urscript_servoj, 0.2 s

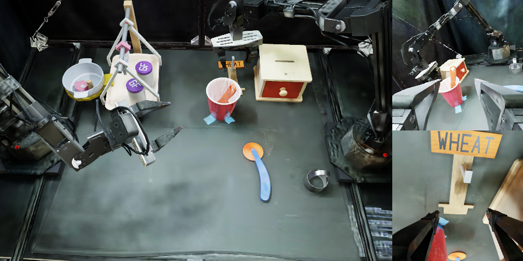R joints -40 30 -10 4 78 38, 275 -114 67, -14 -8 -99, 20 -98 5, 62. L joints -34 0 45 -73 -73 62, -33 61 228, 52 -85 -3, -81 -48 -33, 54. Camera -427 -3 812, 52 1 -85, 3 -100 0
servoj([-0.7058, 0.5157, -0.1706, 0.0715, 1.3600, 0.6554]) # right
rq_move(2) # right
servoj([-0.5969, 0.0038, 0.7824, -1.2821, -1.2773, 1.0838]) # left
rq_move(34) # left

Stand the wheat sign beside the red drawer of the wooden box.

servoj([-0.7151, 0.5298, -0.1958, 0.1241, 1.3575, 0.7078]) # right
rq_move(0) # right
rq_move(33) # left
